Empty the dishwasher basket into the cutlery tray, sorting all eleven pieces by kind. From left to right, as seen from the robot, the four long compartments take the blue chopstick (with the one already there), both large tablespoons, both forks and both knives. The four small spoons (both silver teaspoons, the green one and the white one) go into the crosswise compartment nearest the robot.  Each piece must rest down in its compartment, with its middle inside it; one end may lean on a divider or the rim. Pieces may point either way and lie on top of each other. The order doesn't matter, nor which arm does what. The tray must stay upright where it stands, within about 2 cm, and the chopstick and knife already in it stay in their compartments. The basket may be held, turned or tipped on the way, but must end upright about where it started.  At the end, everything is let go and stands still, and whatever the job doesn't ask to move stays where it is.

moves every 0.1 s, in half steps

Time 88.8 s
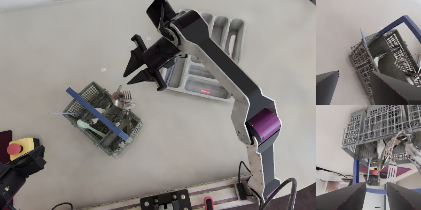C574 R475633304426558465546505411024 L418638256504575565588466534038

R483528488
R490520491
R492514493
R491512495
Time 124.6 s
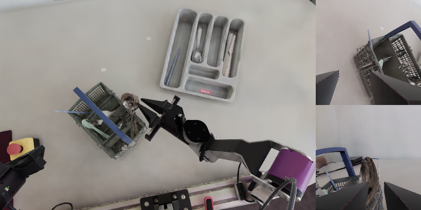C574 R483648293418502557555523580019 L418638256504575565588466534039

R486498517
R486498517
R489498515
R493498510
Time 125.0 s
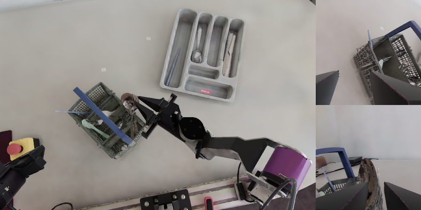C574 R481648295418502557555523580019 L418638256504575565588466534039

R498498508
R500496506
R500496506
R500496506
R500496506
R500496506
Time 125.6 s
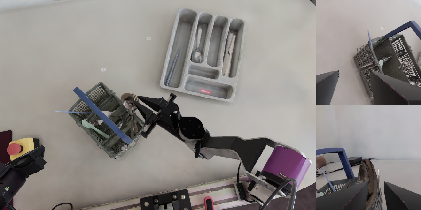C574 R481648295418502557555523580019 L418638256504575565588466534039

R501498504
hold
hold
R500500500500502500480
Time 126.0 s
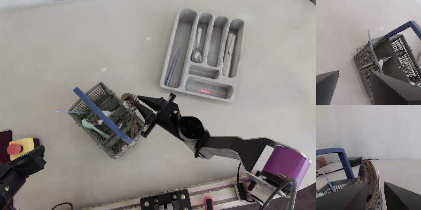C574 R481648295418502557556523580014 L418638256504575565588466534039

R500500500500500500480
R500500500500500500492
hold
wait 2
R502482507
